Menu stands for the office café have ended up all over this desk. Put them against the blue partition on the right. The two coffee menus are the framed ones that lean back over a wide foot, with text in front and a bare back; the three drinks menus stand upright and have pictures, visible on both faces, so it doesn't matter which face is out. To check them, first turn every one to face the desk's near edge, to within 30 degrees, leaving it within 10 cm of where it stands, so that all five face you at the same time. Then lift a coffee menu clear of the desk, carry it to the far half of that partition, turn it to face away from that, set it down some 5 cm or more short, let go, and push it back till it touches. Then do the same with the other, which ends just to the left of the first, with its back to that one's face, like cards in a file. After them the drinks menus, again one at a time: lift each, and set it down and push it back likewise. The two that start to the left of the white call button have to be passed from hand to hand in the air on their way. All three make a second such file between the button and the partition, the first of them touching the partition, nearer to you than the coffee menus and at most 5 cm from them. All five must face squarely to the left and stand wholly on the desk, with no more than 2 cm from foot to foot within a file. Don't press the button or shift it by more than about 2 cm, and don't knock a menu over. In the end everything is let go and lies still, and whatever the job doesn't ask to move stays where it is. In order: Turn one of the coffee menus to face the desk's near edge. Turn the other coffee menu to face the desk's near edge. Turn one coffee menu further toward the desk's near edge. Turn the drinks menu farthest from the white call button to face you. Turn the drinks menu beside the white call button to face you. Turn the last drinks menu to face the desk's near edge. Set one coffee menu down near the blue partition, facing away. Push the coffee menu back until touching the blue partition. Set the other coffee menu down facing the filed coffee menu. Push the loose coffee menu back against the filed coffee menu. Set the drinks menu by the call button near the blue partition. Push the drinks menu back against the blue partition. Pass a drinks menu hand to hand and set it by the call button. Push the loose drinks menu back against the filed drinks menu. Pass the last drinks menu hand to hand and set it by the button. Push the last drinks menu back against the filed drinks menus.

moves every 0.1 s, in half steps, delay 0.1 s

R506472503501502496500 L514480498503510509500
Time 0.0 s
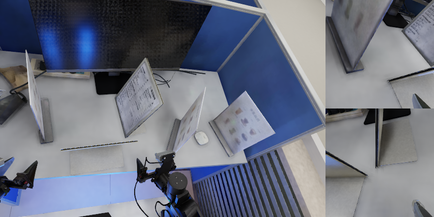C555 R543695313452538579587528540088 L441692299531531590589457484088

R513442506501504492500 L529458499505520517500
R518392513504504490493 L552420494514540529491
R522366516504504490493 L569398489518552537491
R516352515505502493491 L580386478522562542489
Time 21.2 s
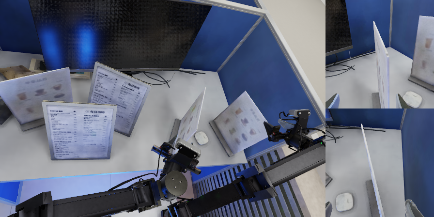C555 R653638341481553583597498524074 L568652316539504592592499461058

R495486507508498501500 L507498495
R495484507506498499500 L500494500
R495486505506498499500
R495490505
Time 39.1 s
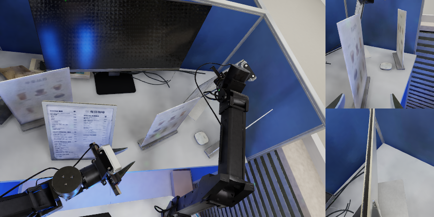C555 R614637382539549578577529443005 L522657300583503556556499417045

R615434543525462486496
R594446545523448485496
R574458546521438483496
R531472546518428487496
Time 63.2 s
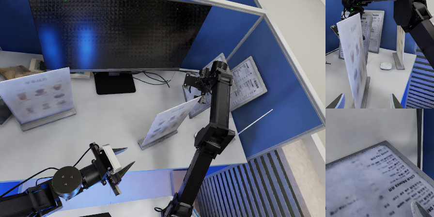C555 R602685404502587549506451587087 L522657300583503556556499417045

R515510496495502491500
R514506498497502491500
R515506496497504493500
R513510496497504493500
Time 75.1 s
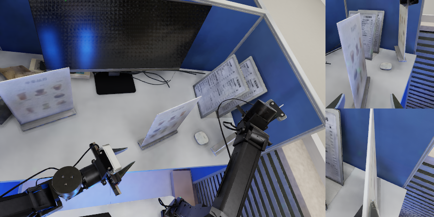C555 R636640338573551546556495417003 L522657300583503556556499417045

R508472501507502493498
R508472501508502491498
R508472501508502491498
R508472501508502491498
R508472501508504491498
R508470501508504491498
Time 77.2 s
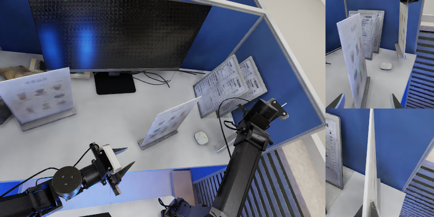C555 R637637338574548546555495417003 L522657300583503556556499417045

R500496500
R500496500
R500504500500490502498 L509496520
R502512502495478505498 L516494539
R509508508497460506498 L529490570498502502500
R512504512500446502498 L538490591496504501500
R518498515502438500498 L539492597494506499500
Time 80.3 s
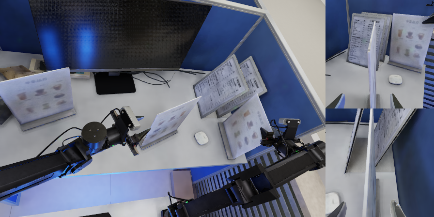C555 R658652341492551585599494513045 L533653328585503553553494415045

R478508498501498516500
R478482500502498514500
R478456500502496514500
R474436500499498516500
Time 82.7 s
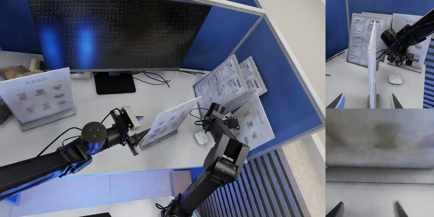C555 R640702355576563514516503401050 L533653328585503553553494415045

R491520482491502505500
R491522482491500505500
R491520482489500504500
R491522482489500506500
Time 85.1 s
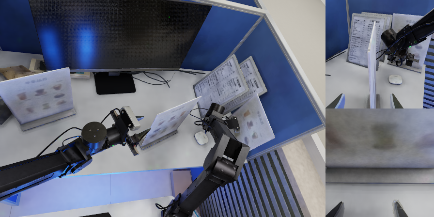C555 R641702354576563513515502401050 L533653328585503553553494415045

R518590464484498510500
R521602481491498509500
R519588495495496507500
R517566497495496505500
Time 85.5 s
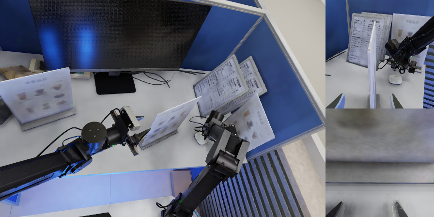C555 R645718350574566509514497401050 L533653328585503553553494415045

R520538499495498503500
R525526498495498505500
R537522498495498507500
R547522497495496507500
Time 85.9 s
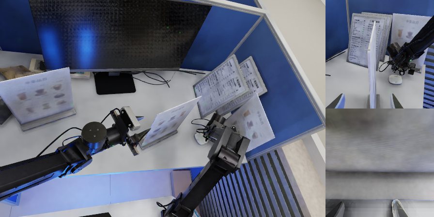C555 R652720351575565510514498401050 L533653328585503553553494415045

R553524498494496509500
R553524498492496509500
R539524498492496509500
R523526494492496509500
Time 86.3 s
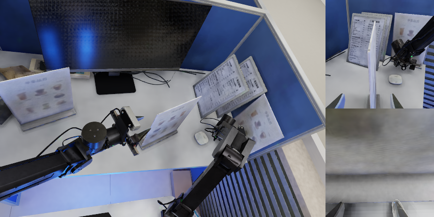C555 R664720353575565511514500401050 L533653328585503553553494415045

R515526492492496509500
R513526492492498509500
R504528490492498511500
R494526489492498511500
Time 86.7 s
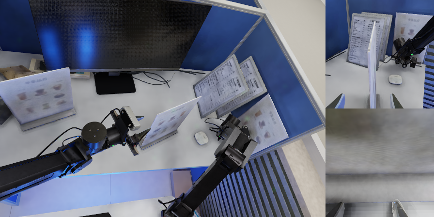C555 R668720354575565511515499401050 L533653328585503553553494415045

R472516483492498509500 L524500516
R453504480492498509500 L548498530
R428462480492494509500 L565504539
R417420485497492508500 L568506541
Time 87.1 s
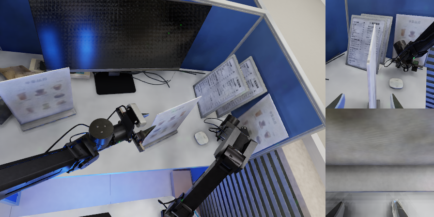C555 R662718352573567510517497401050 L541653333585502552553495415045

R403400486508472511500 L561506538
R389406482515450519500 L550504532
R377418482519432521500 L527502519500498502460
R373420486523426520500 L509502506500498502460
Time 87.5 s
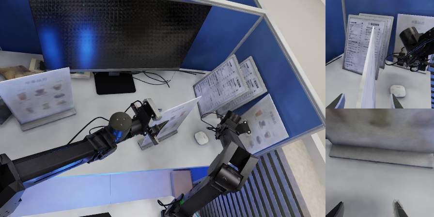C555 R644695351564568536540511409050 L550654339585503553553494415032

R373422484528426517500 L502500500500498500469
R371422483530426515500 L500500500500498500489
R365426480531426511500
R363426480533426509500
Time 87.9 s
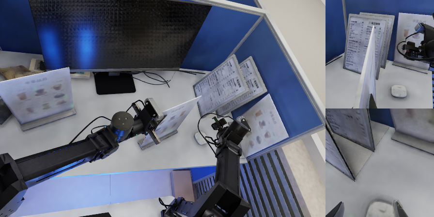C555 R622676348536558573573532439050 L550654339585503553553495415003

R364426478531428507500 L500478498503500496500
R366424476532430505500 L500458498508500491498
R364422474530432501500 L492438499508502491498
R365420472531432499500 L486418496508506491498
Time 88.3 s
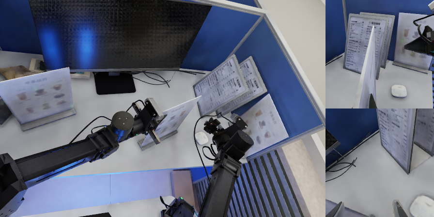C555 R600658344502537593590540482050 L550654340585504553553495415003

R365422470529430497500 L457420491509518491498
R364422466529428495500 L429426487512528490498
R362420462529426495500 L406440483512536490498
R363420460530424493500 L394454481511540492498
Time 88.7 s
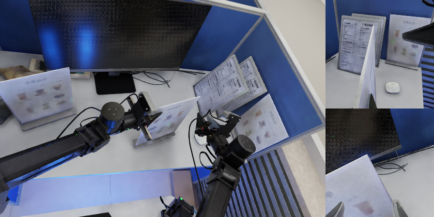C555 R576640339464517592589534529050 L539649339591505540541493409003

R363426460528420492500 L391458472511544492498
R365432458526416492500 L394456467511544492498
R368444463523414494500 L397460461511544494498
R372456467521414495500 L395466463511544496498
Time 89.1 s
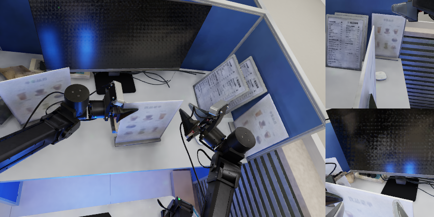C555 R551625333423505564564519575050 L518647336598503517517492402003

R377474474519418497500 L397474463509542495498
R380486479516420499500 L400480464507540497498
R405500485510436500496 L426482468507532497498
R429506489506452499500 L448482471507524497498
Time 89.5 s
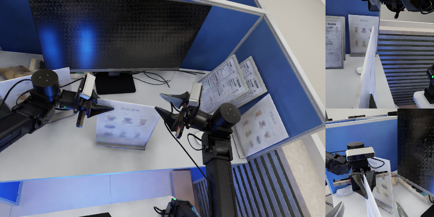C555 R529621330402500522522508597049 L500645332600501495495491401003

R463526490502474498500 L477476480509512497498
R485548492498486500500 L490472488508506499498
R497566491496494499500 L497468493506502499498
R500570490496494499500 L497466493506502499498
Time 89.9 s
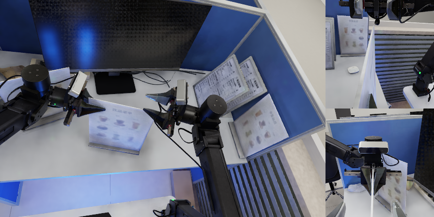C555 R525627330401500513513505599047 L497643331600501490490491401003

R500562490496494499500 L497466493506502499498
R497554491496494499500 L497466493506502499498
R497534491496496501460 L497466493507502497498
R497520493496496501460 L499468494507502497498
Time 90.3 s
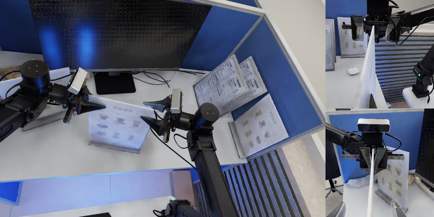C555 R525635329401500512512504599033 L497640331599501490490491401003

R499510496494496499467 L497472493507502497498
R499512496492496499487 L497478493506502499498
R499510496494496499500 L499486496504500499498
R499506496 L498490498500498500498
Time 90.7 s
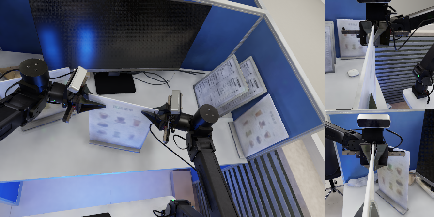C555 R525635329401500512512504599003 L497639331599501489489493401003

R499506496498498500500 L498490498500498500540
R498504498 L498492498500498500540
R498500498 L498494498500500500533
R499494494 L500498500498500500513
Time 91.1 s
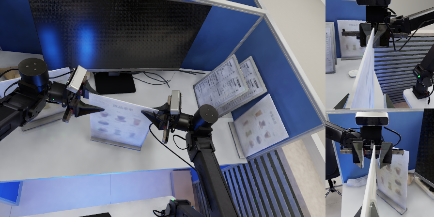C555 R525635329401500513513504599003 L497638331599500490490493401042

R499494494
R499496494
R499500494
R499500494
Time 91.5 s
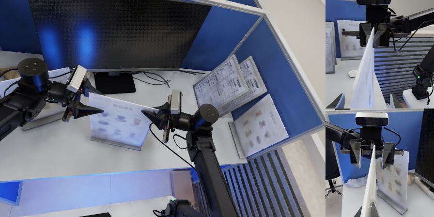C555 R525634329401500512512504599003 L497638331599500490490492401045

R499500494
R499500494
R499500494
R499500494
R499500494
R499500496
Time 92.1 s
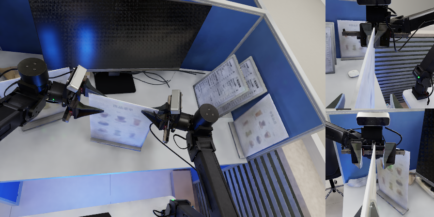C555 R524634329401500511511505599003 L497638331599500490490492401045

hold
hold
hold
R504504501500502502498 L500476500
R508508503497506504498 L500450502
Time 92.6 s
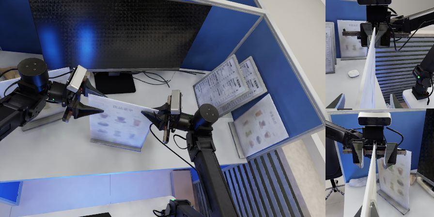C555 R525634328401500511511505599003 L497637331599500490490492401045

R533508507499522504498 L499422504
R559504513501538504498 L500410502
R587502524502554502498 L493420503498494502500
R604504531502562502498 L489438506495490503500
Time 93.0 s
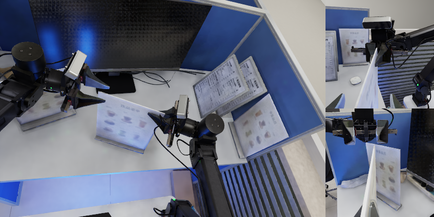C555 R534635329404498530529504595003 L497621332599500490490494401045

R616506537500564502498 L457478517494476511500
R619508539498560502498 L427504525495462519500
R622506538498554502498 L392530531496456526500
R624506534497550504498 L374542528498458528500
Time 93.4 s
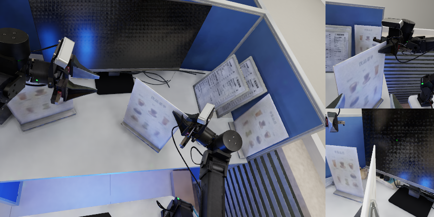C555 R557636335422498563563504578003 L485619336599510510511490401045

R623504526500548502498 L364548527499462530500
R624500520500544502498 L363546522499466530500
R624498512500542502498 L364546517499468534500
R625496504502542500498 L366552515494470536500
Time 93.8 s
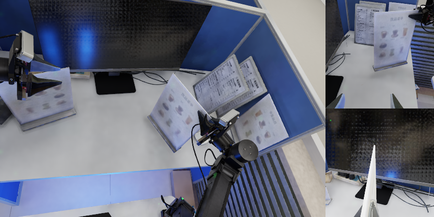C555 R580637339444498583582507556003 L458626341590528534537494407045

R622492495502540498498 L371554512492474537500
R623492489502540498498 L375550506492478535500
R624494485502540500498 L405538501494486527500
R625494482502540500498 L432528497495490519500
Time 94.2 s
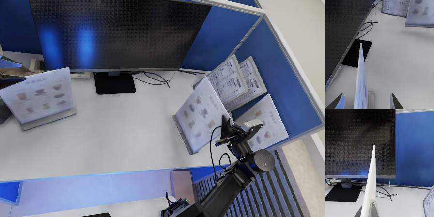C555 R603636337466498594594506534003 L434634344575547546552501415045

R625496482502536500498 L470514495496498510500
R626498484502534498498 L490506496
R628506488502528498498
R627510494502526498498 L501502496
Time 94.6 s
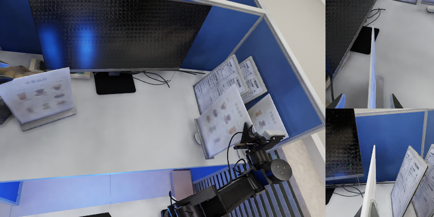C555 R626636333485498599599507515003 L431636344572551547553503415045

R622520509502516498498
R616528521503508496498
R587538526503500496498
R557540523502496498498
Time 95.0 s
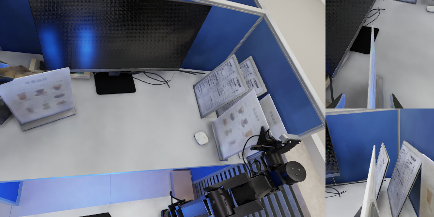C555 R647643336490498600599507510003 L431636343572551546553503415045

R524538514
R507536507500498498498
R498532502500498500498
R496534499497498504498
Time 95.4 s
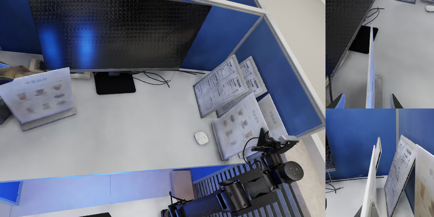C555 R650650338486498599599507514003 L431636343572552546553502415045

R498522498500500502540
R500518500499500504540
R502516500499500504533
R502514500497502506514
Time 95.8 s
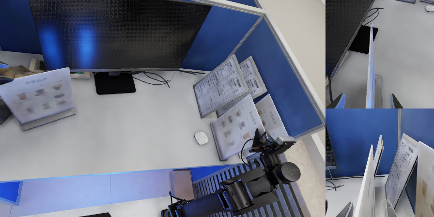C555 R649651338485498599599505515042 L431636343572552546553502415045

R500514500497502506500
R500512500497502506500
R500510500
R500512498
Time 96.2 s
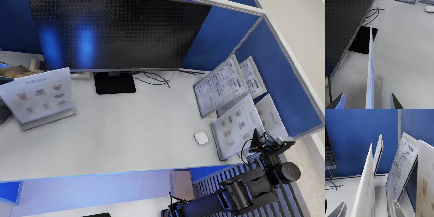C555 R649651338486498599599506515045 L431636343573551546552502415045

R500510498
R500510500
R502486500
R504460501
R506432499495500503500
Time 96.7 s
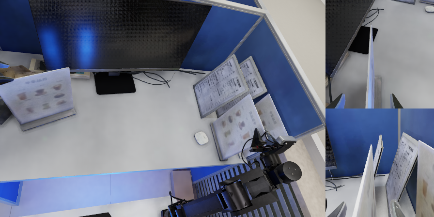C555 R649647339486498599599506515045 L431636343573551546552502415045

R508422499495500505500
R498432500494510511500
R489444502494518513500
R470478509493538519500
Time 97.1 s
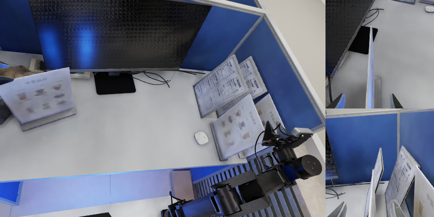C555 R648631339489500599599507511045 L431636343573551546552502415045

R455512513490554523500
R451552516481562529500
R457576515475564532500
R468600513468564537500
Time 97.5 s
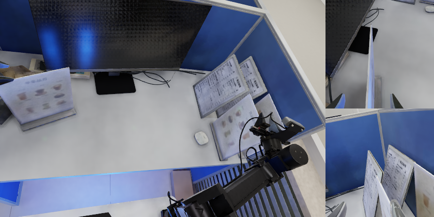C555 R637633342521508597595519477045 L431636343573551546552502415045

R474612508465564539500
R483630505461566538500
R489642504459566538500
R498656502458566534505
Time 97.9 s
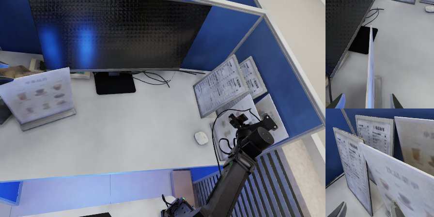C555 R630652346550535579575528440045 L431636343573551546552502415045

R502666500457566530505
R507668497456564521500
R507662497457562513500
R506646501465558506500
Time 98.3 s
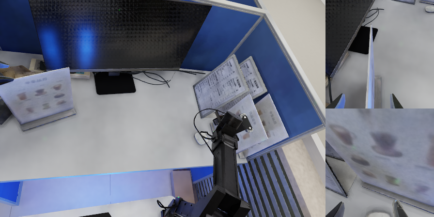C555 R629681349566561544544516412049 L431636343573551546552502415045

R506640501467556501500
R504606499476542496500
R505576495483532495500
R506536491491520494500
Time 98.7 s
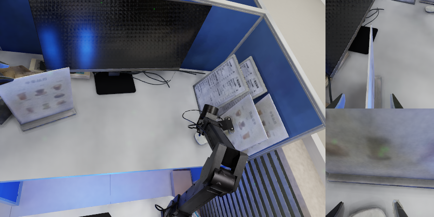C555 R629702352574566517520503402049 L431636343573551546552502415045

R504516486492510497500
R503506482492504497500
R503506484492504497500
R503508482492504497500
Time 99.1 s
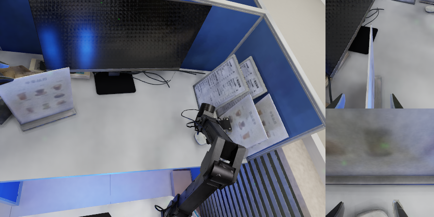C555 R629703352574565514517503401049 L431636343573551546552502415045

R503508482492502497500
R501510484492502499500
R501508484492502499500
R501508484492502499500
R501508484492502497500
R503508484492502497500
R503508484492502497500
R503508484492502499500
R503508484492502499500
R501508484492502499500
R501508484492502499500
R503508484492502499500
R503508484492502499500
R503508484492502499500
R503508484492502497500
R503508484492502497500
R503508484492502499500
R503508484492502499500
R501508484492502499500
R503508484492502499500
R506528473488504498500
R510548461486504498500
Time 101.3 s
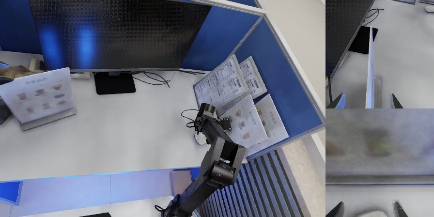C555 R630703352575565514516503401049 L431636343573551546552502415045

R522576463486504498500
R530588475490502496500
R531572485492502497500
R526552490494500497500
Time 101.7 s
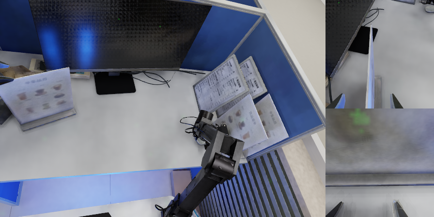C555 R634717348575565510514499401049 L431636343573551546552502415045

R530530493
R534520491
R548514492494500501500
R557512497493500503500
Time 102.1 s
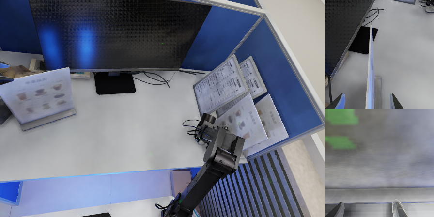C555 R641719349576564511515500401049 L431636343573551546552502415045

R564516494491500503500
R562520492491500505500
R548520492491500505500
R538518490491500503500
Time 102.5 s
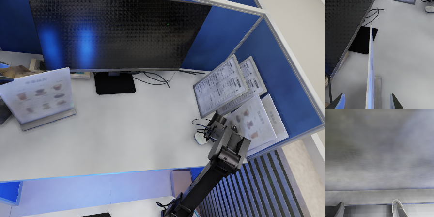C555 R653719351576564511514501401049 L431636343573551546552502415045

R526520488491498503500
R522520487491498505500
R512520486491500505500
R501522484491500505500
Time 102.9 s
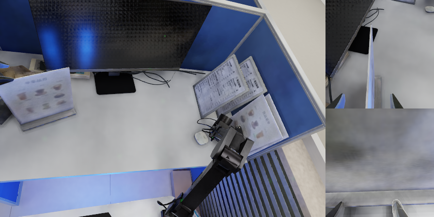C555 R658719352576564511514500401049 L431636343573551546552502415045

R479510480491500503500
R461496478491500503500
R437456476491498505500 L500520502
R427414476493496503500 L499540504
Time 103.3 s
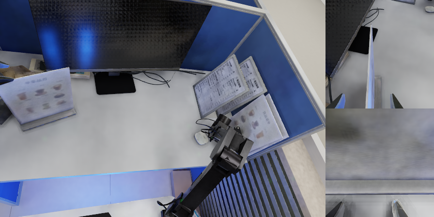C555 R652716351574566512517499401049 L431637343573551545552501415045

R406406469486476510500 L497558506
R389420460477456519500 L497560506
R377434460472438522500 L497550506506500501500
R373436461474430522500 L497540506508500501500
